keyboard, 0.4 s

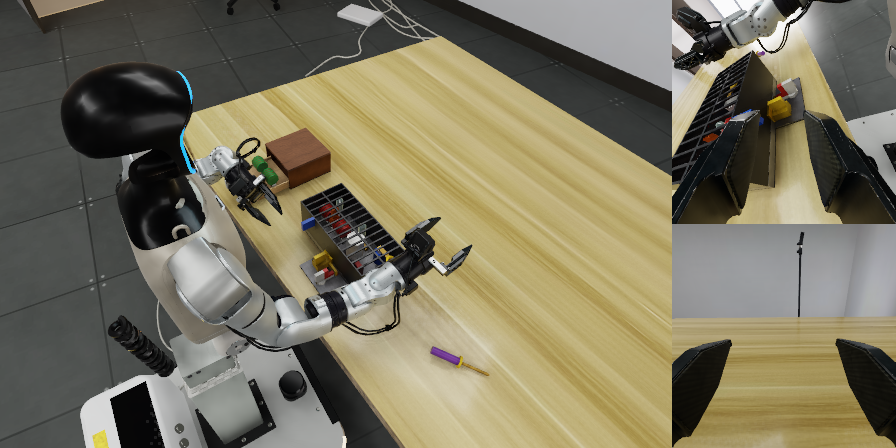R 220 640 520, 80 -17 58, 59 2 -81, 78. L -131 684 605, 66 27 -70, -71 53 -46, 30. Camera 790, 0 76 65, 100 0 0

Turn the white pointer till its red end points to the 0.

L> d39 r2 s41 i19 e23 j3
